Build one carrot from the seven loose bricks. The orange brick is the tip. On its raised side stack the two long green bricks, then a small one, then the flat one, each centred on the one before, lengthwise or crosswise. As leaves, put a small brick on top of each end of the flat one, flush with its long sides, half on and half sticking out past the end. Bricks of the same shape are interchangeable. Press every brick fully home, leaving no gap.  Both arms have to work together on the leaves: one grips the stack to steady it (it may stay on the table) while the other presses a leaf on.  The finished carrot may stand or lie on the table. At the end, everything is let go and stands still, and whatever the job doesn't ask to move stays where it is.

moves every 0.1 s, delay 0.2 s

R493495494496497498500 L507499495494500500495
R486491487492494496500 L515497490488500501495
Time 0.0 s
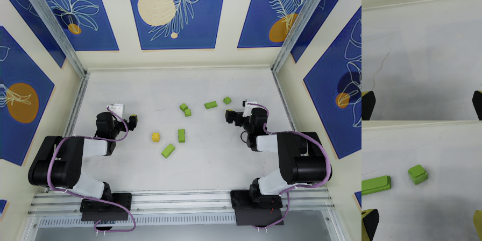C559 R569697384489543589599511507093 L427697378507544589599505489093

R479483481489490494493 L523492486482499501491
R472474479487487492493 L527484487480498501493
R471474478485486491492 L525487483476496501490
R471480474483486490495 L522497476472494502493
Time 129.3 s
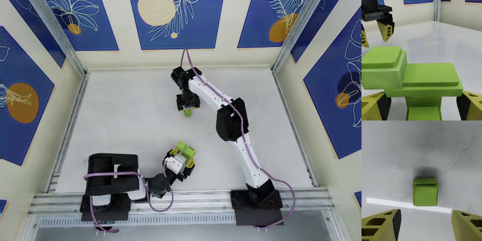C559 R507705389500599511599498517049 L503692325556512582582500443063

R498500505500499503500
R498500505500499503500
R497498505501499503500
R497498505501499503500
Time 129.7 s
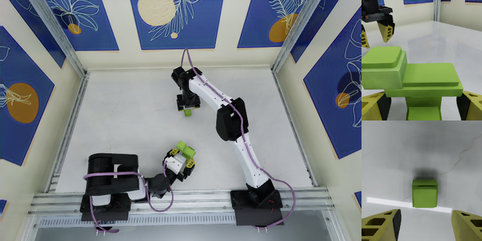C559 R507706389500599510599498517049 L503692325556512582582500443063

R498498505500499503500
R498498505500499503500
R498498505500499503500
R497497505501499503500
R497497506501499503500
R498497505501499503500
R498497504501499503500
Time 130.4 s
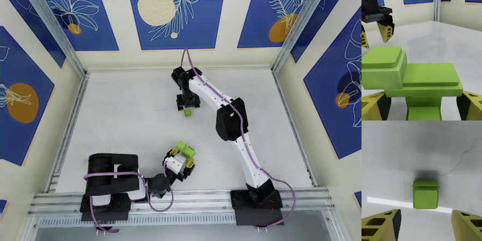C559 R507706389499600510598499517049 L503692325556512582582500443063

R498498504
R499498503
R499498503
R499498503
R499498503
R499498503
R499505502497500501500
R500511502493500500500
R501515502491500499500
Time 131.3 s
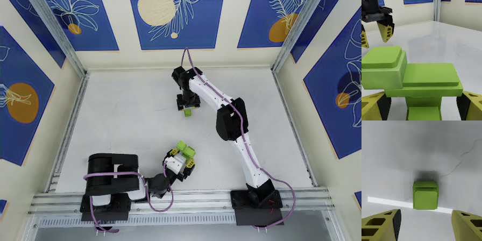C559 R507706390498599510598500518049 L503692325556512582582500443063

R505516494489500498500
R508513487490500497500
R507508486492500497500
R504505489494500498500
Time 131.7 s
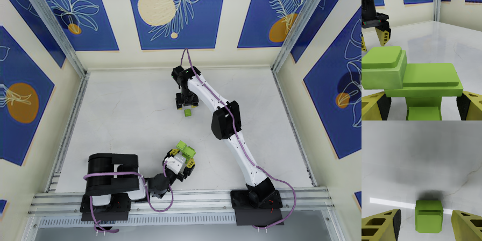C559 R506711394498600507599501517049 L503692325556512582582500443063

R504508491494499498500
R503510492495499498500
R503508492495500498500
R503504492496500499500
